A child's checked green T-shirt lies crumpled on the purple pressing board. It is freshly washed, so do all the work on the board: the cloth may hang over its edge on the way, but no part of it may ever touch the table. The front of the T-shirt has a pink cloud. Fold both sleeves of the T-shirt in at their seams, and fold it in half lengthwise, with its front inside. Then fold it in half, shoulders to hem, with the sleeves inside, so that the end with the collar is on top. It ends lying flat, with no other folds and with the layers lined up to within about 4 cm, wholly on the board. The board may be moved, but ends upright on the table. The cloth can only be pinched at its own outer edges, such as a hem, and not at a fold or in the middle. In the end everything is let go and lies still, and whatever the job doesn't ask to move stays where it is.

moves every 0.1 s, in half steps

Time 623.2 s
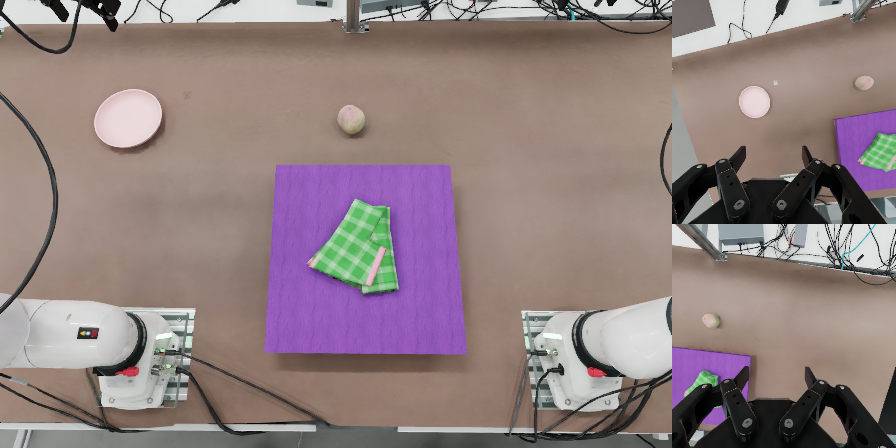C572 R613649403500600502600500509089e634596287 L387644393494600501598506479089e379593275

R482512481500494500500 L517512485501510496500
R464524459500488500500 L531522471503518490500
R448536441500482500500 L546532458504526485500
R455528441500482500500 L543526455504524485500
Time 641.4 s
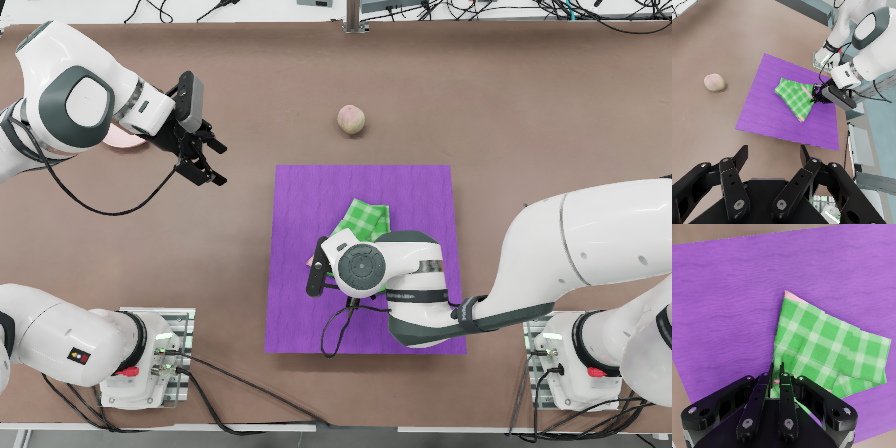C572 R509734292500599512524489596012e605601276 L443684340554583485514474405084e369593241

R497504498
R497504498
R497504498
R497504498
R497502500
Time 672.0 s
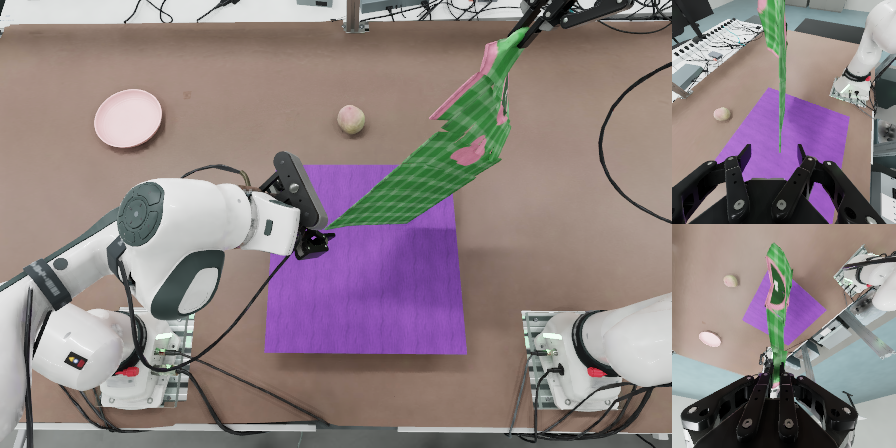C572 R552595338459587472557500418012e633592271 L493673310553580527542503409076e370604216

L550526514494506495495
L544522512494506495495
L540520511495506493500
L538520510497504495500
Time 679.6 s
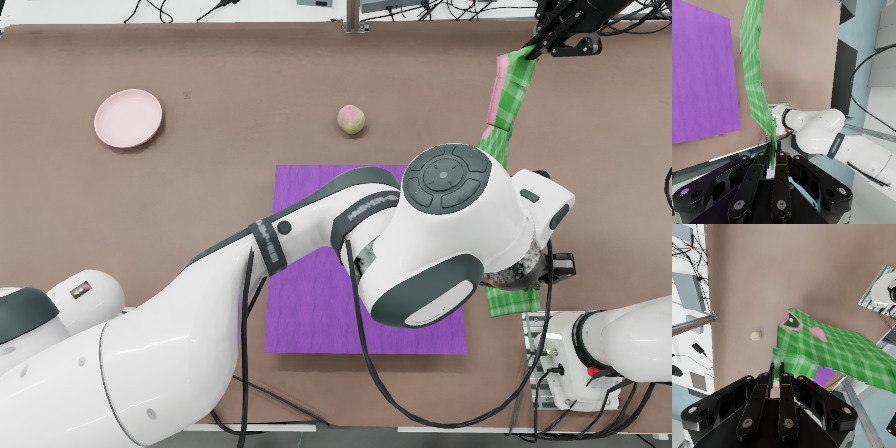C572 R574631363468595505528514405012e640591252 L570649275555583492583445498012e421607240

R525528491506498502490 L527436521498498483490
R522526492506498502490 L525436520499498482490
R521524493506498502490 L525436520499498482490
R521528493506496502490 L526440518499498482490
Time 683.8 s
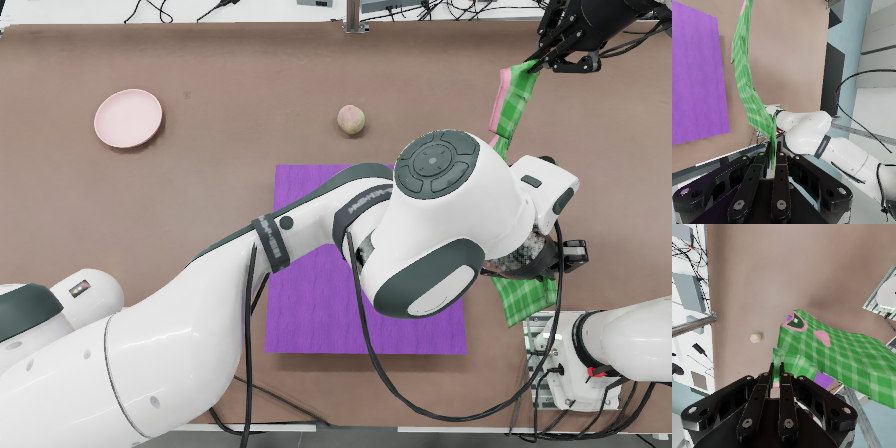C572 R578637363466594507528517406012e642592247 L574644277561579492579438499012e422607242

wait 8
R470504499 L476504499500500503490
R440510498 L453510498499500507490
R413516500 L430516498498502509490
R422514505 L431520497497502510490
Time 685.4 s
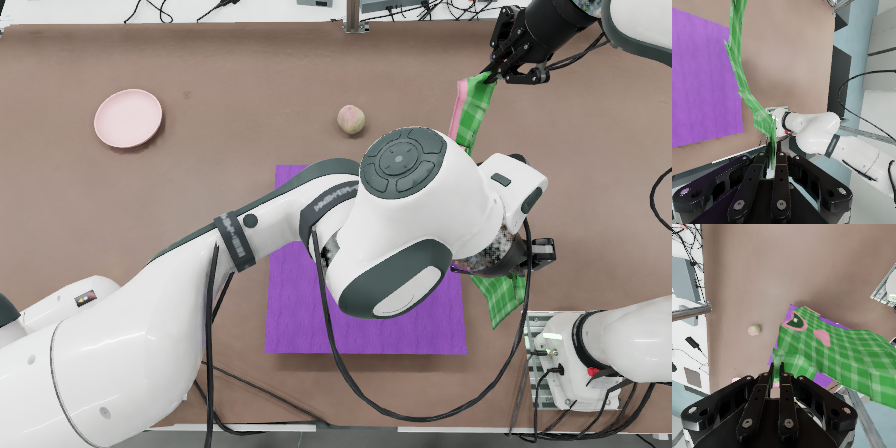C572 R559641361467594506531516406012e638592251 L562645278557582494582443498012e413603239

R419520512 L416548487490504513490
R416522512 L416558487489504514490
R409528512 L413564487490504515490
R423524510 L428562484492504514490
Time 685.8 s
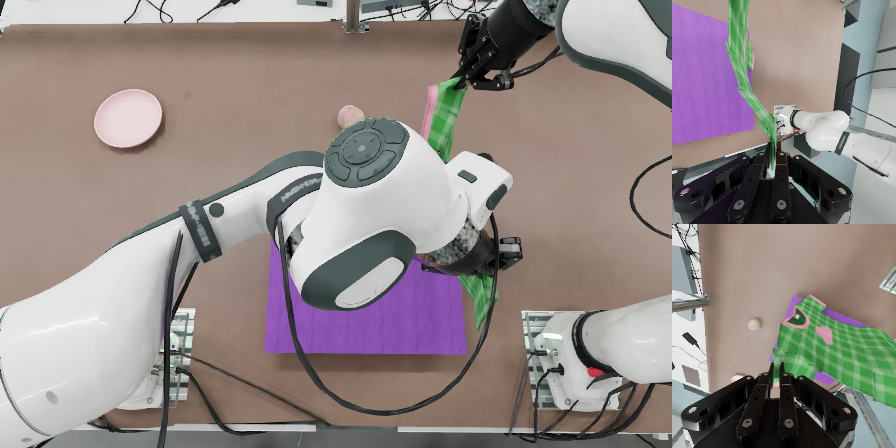C572 R548645360466594505531516406012e636591256 L552646279554584492584446499012e405598241

R422528512 L428570484492504514490
R420530513 L428578484493504515490
R413534513 L420586488494504518490
R429528512504504498490 L433582488496506518490
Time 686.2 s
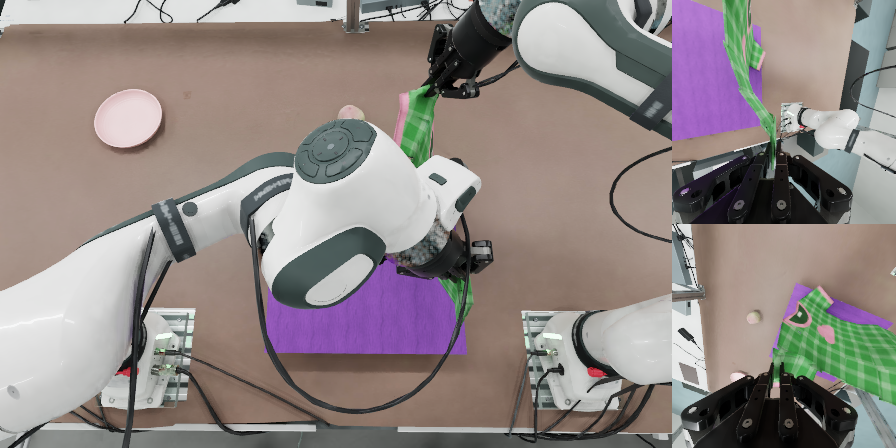C572 R536649360465594504530516406012e633591261 L543650278551585489586449501012e399596240

R428532514504504495490 L432586489496506518490
R426536516505504497490 L428590491498506519490
R418540517505506497490 L419596492498506519490
R434534516505504497490 L431588491500504516490
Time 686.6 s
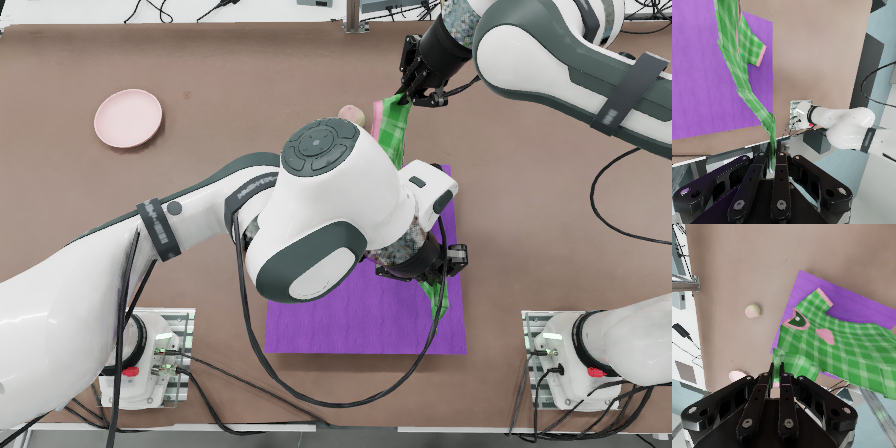C572 R526654360465594504530515406012e629592267 L536655277546588486589454500012e395596239

R434542516505504497490 L428594491500504516490
R432548518507504498490 L423602490502502514490
R426556516507504498490 L415612491499504514490
R439548513507504498490 L425604492500502513490
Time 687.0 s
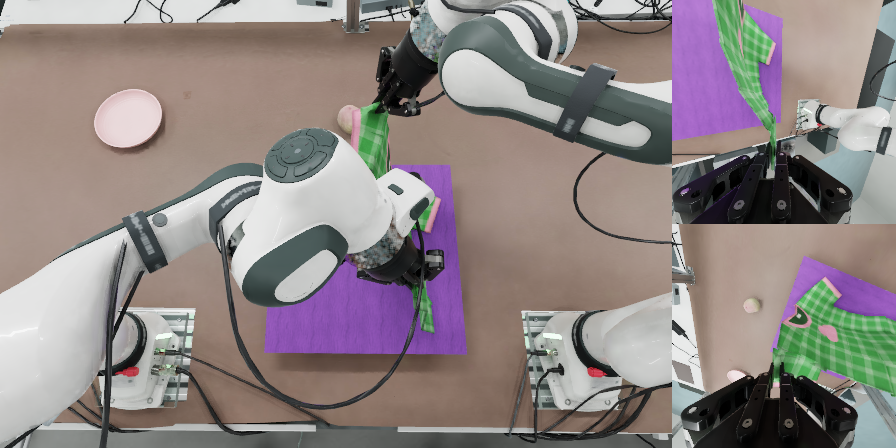C572 R516661360465593504530515406012e626593272 L529661277544589485590456500012e392596235

R437552511506504499490 L422610492500502513490
R438556514507504501490 L421614491499502514490
R433562513507504501490 L413624490499504514490
R444552512507504501490 L422612492500504513490
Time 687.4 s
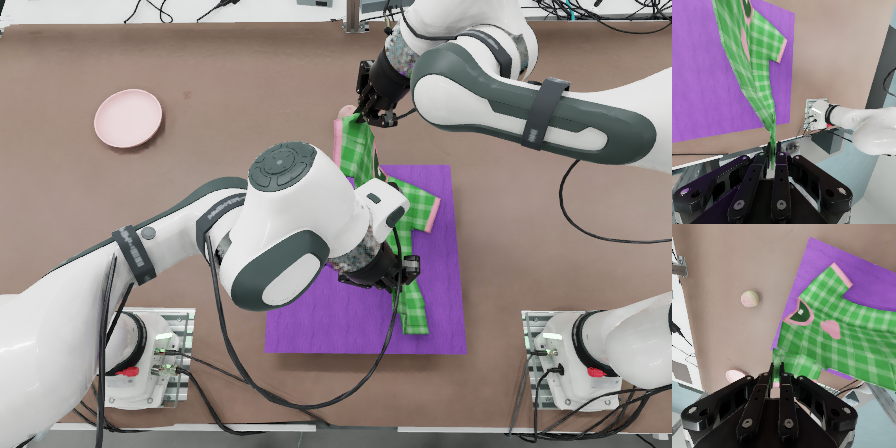C572 R508670360463593504530515406012e622595278 L522669277541590483591458500012e390597231

R441558510507504501490 L422616492500504513490
R441560510507504501490 L421620491500502513490
R434568509507504501490 L415628491500502513490
R445556508507502501490 L425616492501502511490
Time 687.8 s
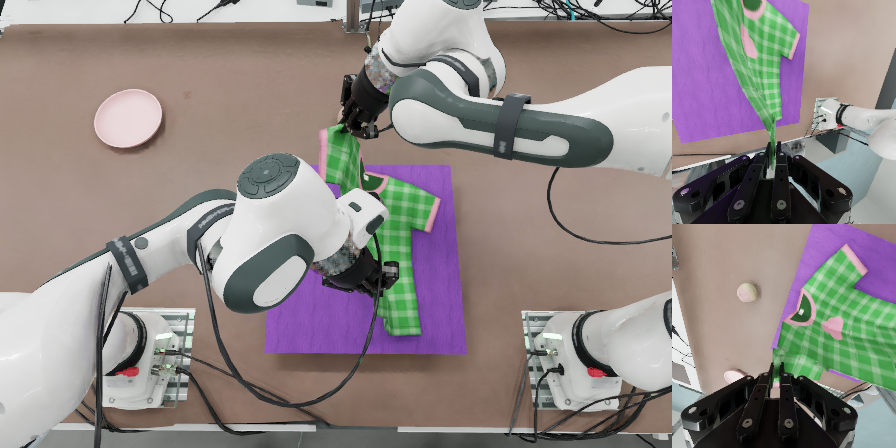C572 R501678360463593504529516406012e619597282 L515677276539590481592460500012e388598229

R444560506507502501490 L424620493501502511490
R443564508507502501490 L424624493501502511490
R438570507507502501490 L418634491500502513490
R447558506506502502490 L425620492503502512490
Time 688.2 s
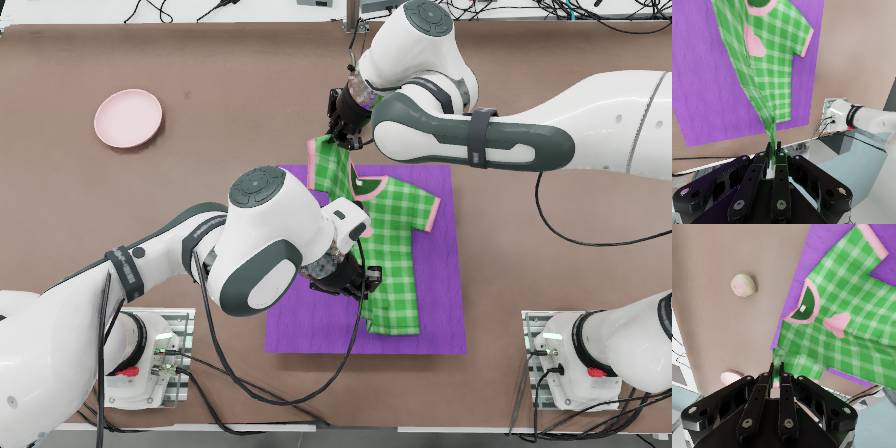C572 R493689360462592505529517406012e614601288 L508688276538591480592462501012e386598228

R444560506506502502490 L422622492503504512490
R443564508508502503490 L422624489503504512490
R438570507508502503490 L415632488500504513490
R447558506508502503490 L423620487500504513490
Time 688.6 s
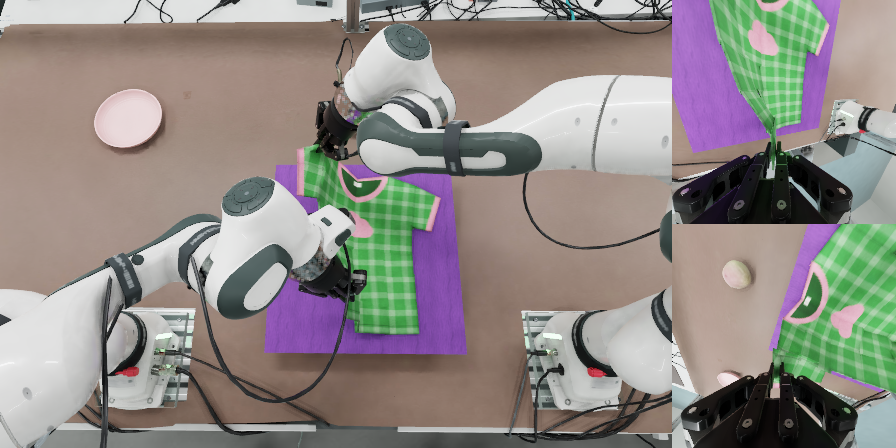C572 R486698360460592505528517406012e609605294 L502698277536591480593463501012e385598227

R445564508507502501490 L420624485500504513490
R446566511507502501490 L421628483500504513490
R440572511509502502490 L417638480500506513490
R450554509509502502490 L428622478500506513490
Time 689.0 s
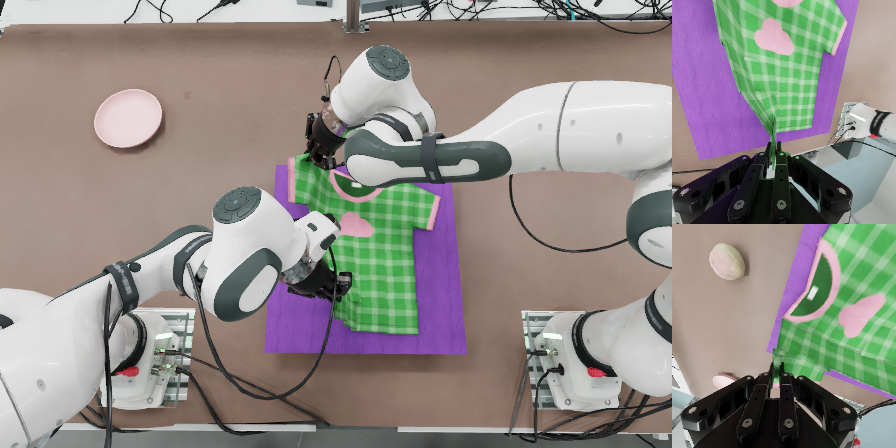C572 R480709360459591505528518406012e604610298 L496707278536591480593464502012e385598227

R461538507507502501490 L437606476500506513490
R457540509507502501490 L453582476498506512519
R449546510507502501490 L461570475498508512519
R436562510507502501490 L464566474498508512519
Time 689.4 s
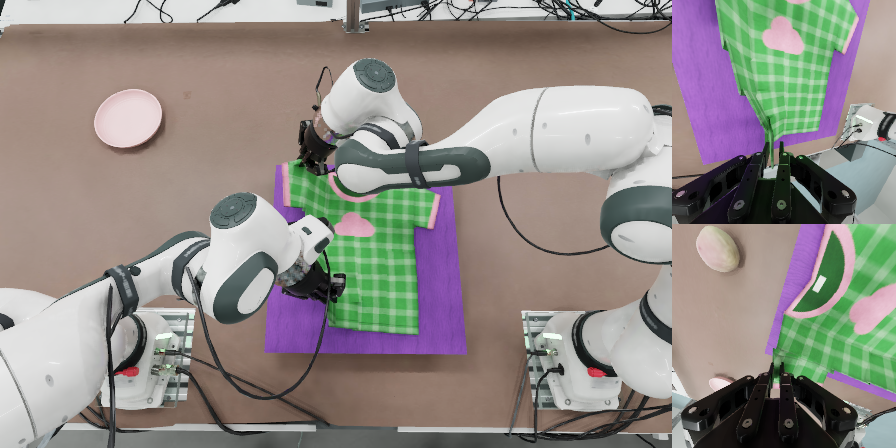C572 R476714360459591505528517405012e600614301 L494711278535592481594465502020e385598228

R435580507507500501490 L449548475498508512529
R437590509507500501490 L432532477498508512518
R449580510509500502490 L425524476498508512518
R463552511509502502529 L425530479500506513506
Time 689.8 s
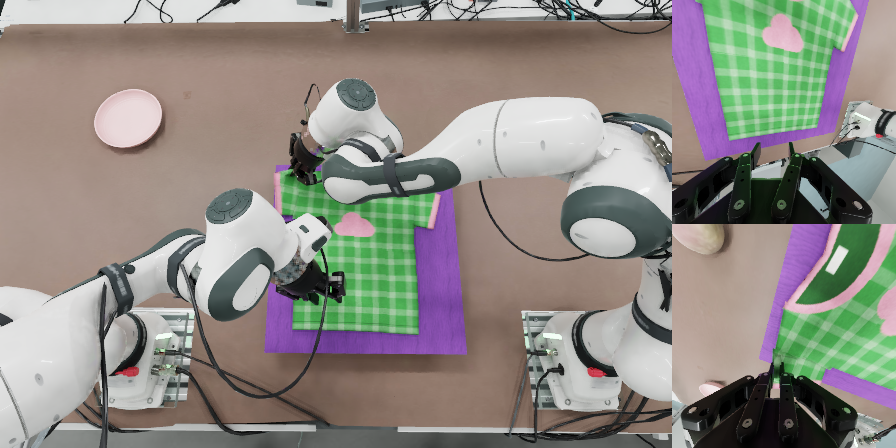C572 R469727360459591504528517405012e593623304 L493709277535591478593464502049e384598227

R474522510509502502529 L429540480503506512500
R484498508507502501529 L435550482504506514500
R488488506508502499518 L441556481502506514500
R492488504508502499500 L442556482502506514500
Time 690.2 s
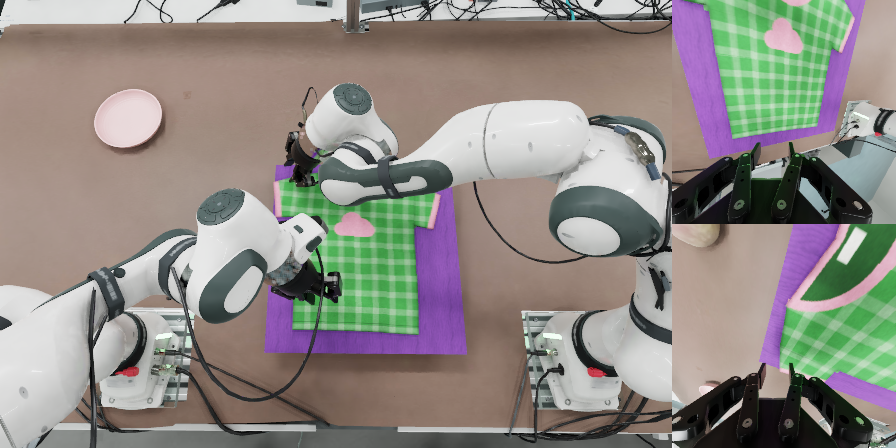C572 R467730361459591505527518405041e590626305 L491707277535591479593464501049e381599224

R494492501508500499500 L445556482500504513500
R496496499506500499500 L450550486500504513500
R498496499 L465536490503504510500
L481520498503502505500
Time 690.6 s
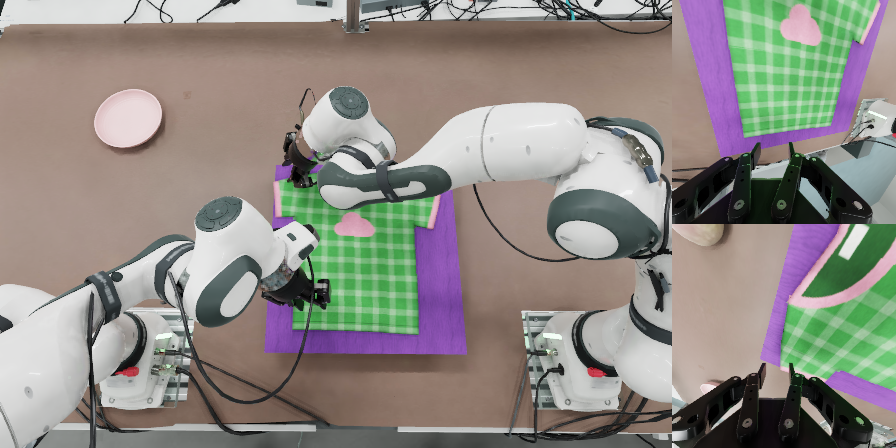C572 R466730361459591507527520406041e590626305 L485713275531592477595468500049e380599224

R503496502 L494506501
R504498501 L502500504
R503498500 L503498505
R504468498 L503486505
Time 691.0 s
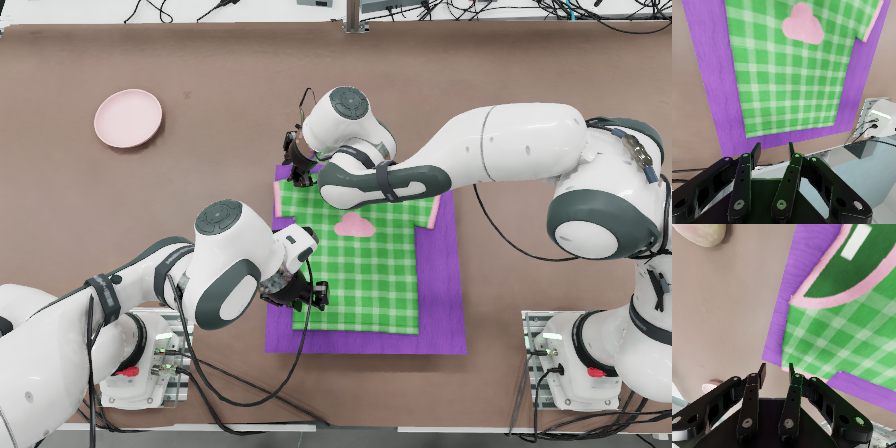C572 R466730361459591508527521406041e590626304 L484714274530593478595469499049e380600223

R502438497 L503474505
R502410497 L503462505
R506420492 L504462501
R538446481498490493505 L505468497
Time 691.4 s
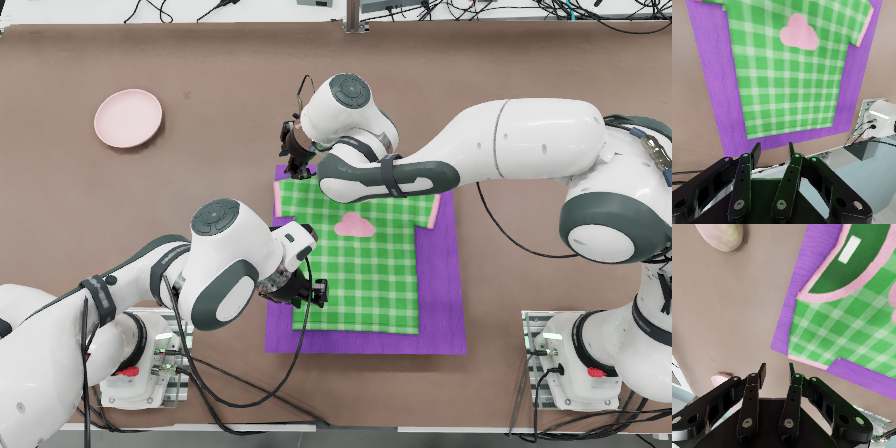C572 R466719363458590510527523406041e592622302 L484711276530593481595469497049e379601221

R565476473499480489505 L505476494494498501500
R589498466500472487505 L505484491493498502500
R605504461498464486500 L497488520495496506500
R614500456498462486500 L489492550497494510500
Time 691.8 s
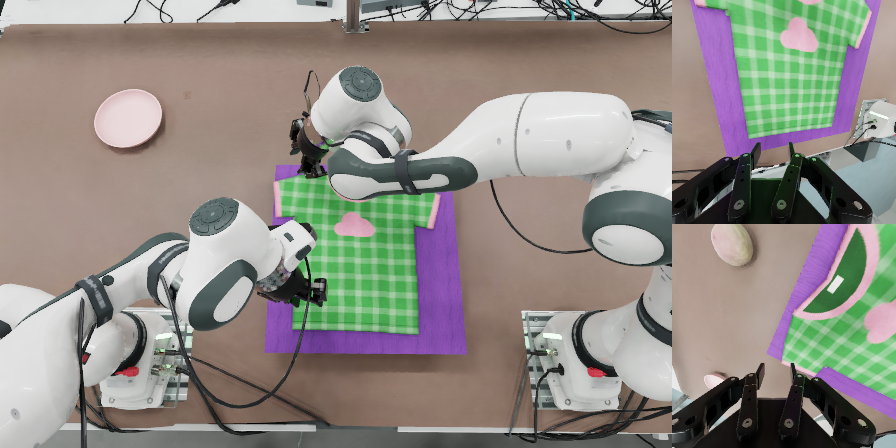C572 R475717361463592509538523410045e597616301 L483710277529594482595470497049e379601220

R613494451498462486500 L484494574498494512500
R613490447497462488500 L483500589500492513500
R612490443497460488500 L485504593500492513500
R610492442497460488500 L488506590497494513500
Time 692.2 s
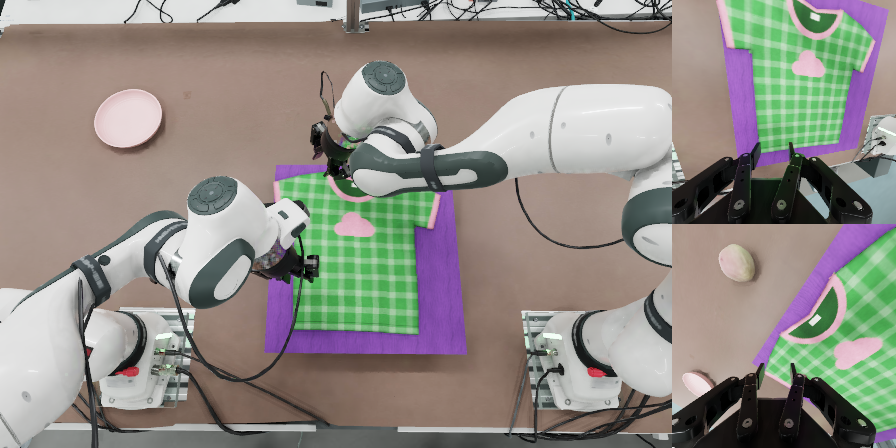C572 R490717358469595505554522418045e605610298 L477710290523597489597477499049e382601221

R610492445497460488500 L492508588496494512500
R610492445497460488500 L493510589496494512500
R608490445499462489500 L496512586496494512500
R608490445499462489500 L496512589496494512500
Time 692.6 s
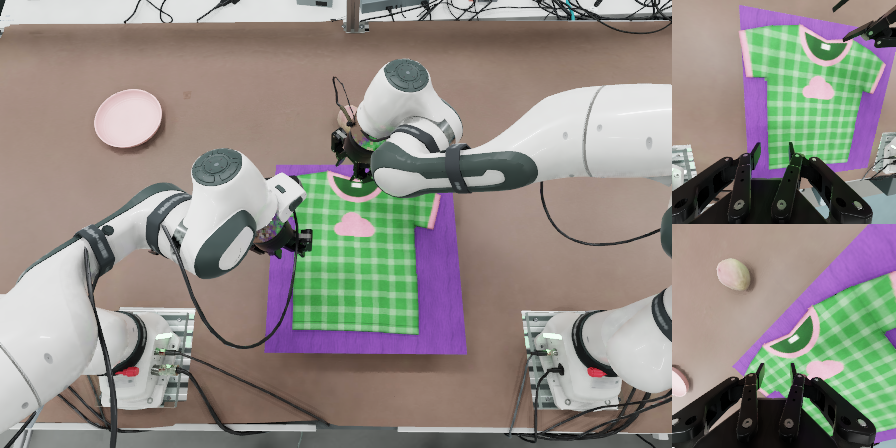C572 R504716354475597502568519429045e611604293 L472710304516598493599484501049e388599227

R608490445499462489500 L499514591497492513500
R605490445499462489500 L500514590498492512500
R605490445497462490505 L502514594500494510500
R606490446497462490505 L504514595499494507500
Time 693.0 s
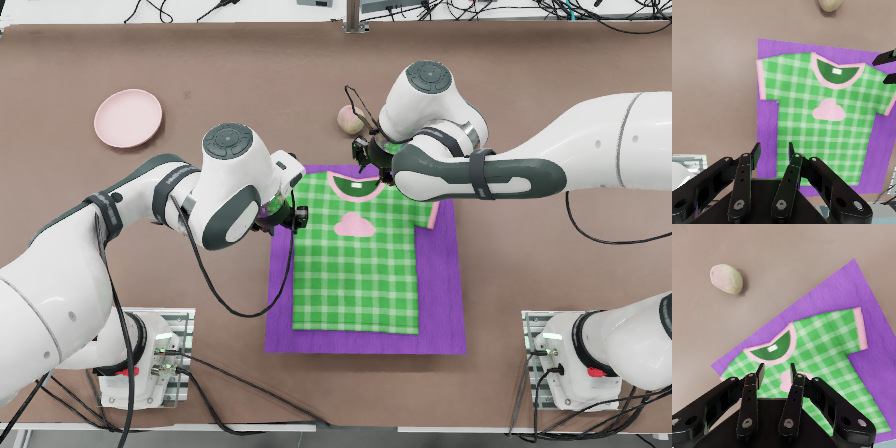C572 R518716350482598501580515442048e617599286 L468711317507600497600493503049e393596235

R603490447497462490505 L502516594499494507500
R605490448499462489500 L504516595499494507505
R605488445499460489500 L503516597499494507505
R603488447499462489500 L507516595498494506500
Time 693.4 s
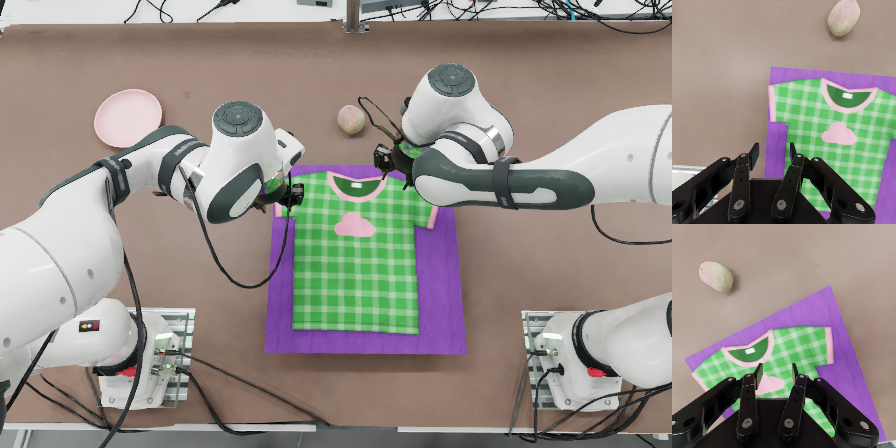C572 R533715346489599500589510456051e622595278 L463712331499600502600501505053e396595245

R603488447500462490500 L515512568496494499500
R604490450500462490500 L525510540494496495500
R599490453499464492500 L529508518493498492500
R578492460497472495500 L527508508495498493500
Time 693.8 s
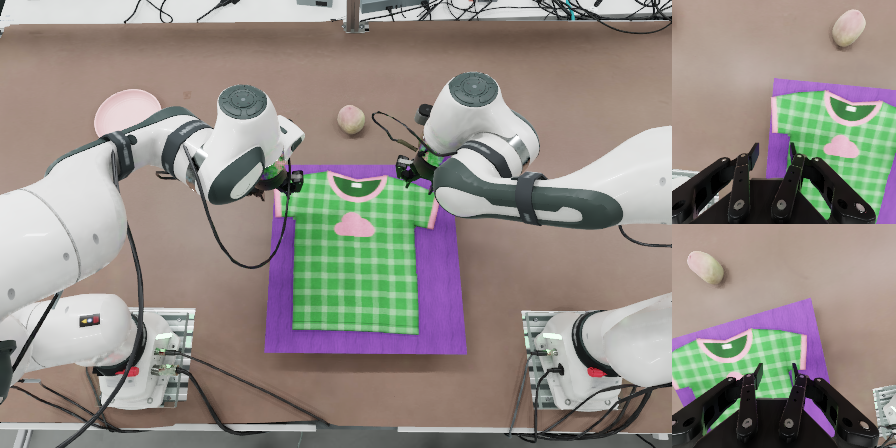C572 R546714342496600501596504471051e626593269 L462713337498600502600502507054e396594252

R567492464497476495500 L525506507497498495500
R557494466497478498500 L522506507497498495500
R550494469497478498500 L519506508495500496500
R548494472497480498500 L515506507495500496500
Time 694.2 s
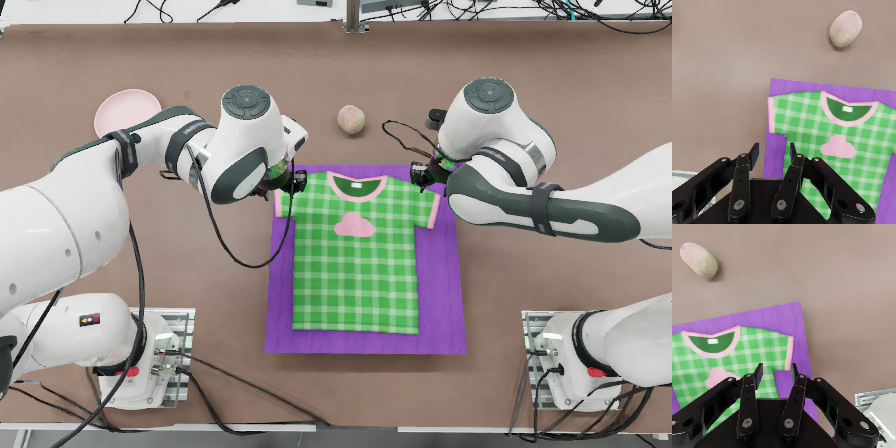C572 R553714340499600502598502480051e629592264 L465713337498600502600501507054e396594254

R541494474496484499500 L509504505495500496500
R536494475496486499500 L506502502
R531494476496486499500
R530494475496486499500
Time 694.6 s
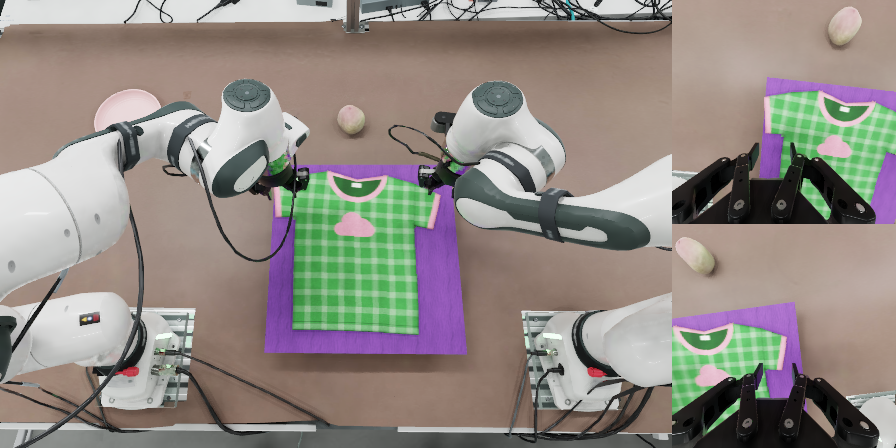C572 R557714339500600502599500484051e630592261 L466714338501600499600499508054e396593258

R529494477496486499500 L497498498
R527496478496486499500 L494498498
R523496480496488499500 L494498498
R518496481494490501500 L494498498
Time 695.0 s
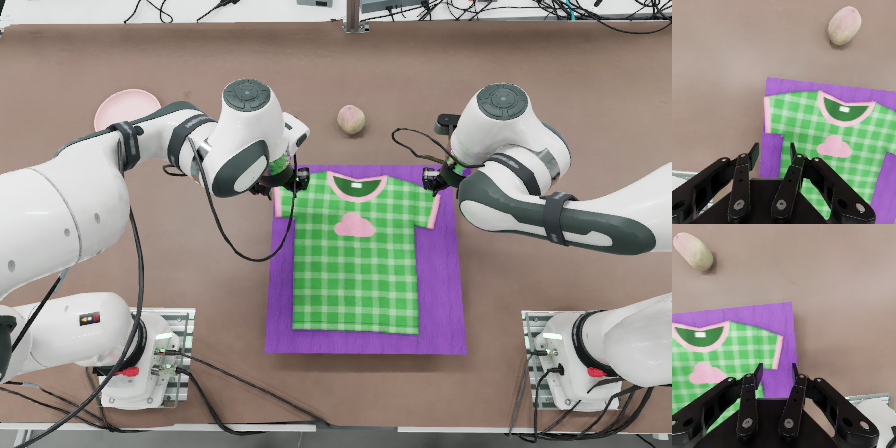C572 R560714338501600503599499487051e631592259 L466714338501600499600499508054e396593258

R514496483494492501500 L494498498
R511496483494492501500 L494498498
R510496485494492501500 L494498498
R510496485496492502500 L494498498
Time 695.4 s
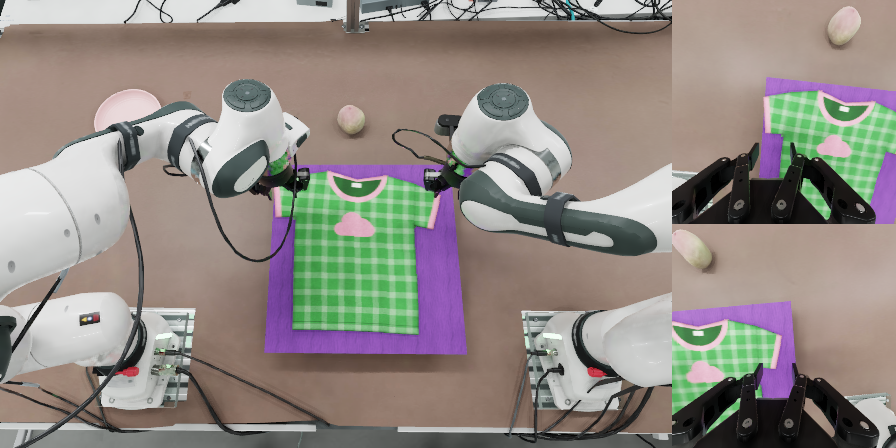C572 R560714337502600502599499488051e631592258 L466714338501600499600500508054e396593258

R508496486496494502500 L494498498
R506496489 L494500498
R505498494 L494502498
L494502498
